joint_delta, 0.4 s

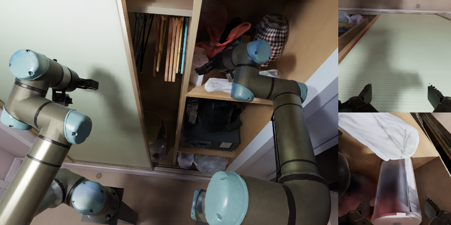R joints 82 -96 105 -128 -58 -45, 571 -99 886, 46 47 -75, -72 70 0, 88. L joints 73 -128 113 -103 -83 -15, 365 366 931, 48 0 -88, -2 100 0, 88. Camera -97 2 1578, 51 3 -86, 10 -99 2

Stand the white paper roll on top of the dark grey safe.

R505508504487497505500
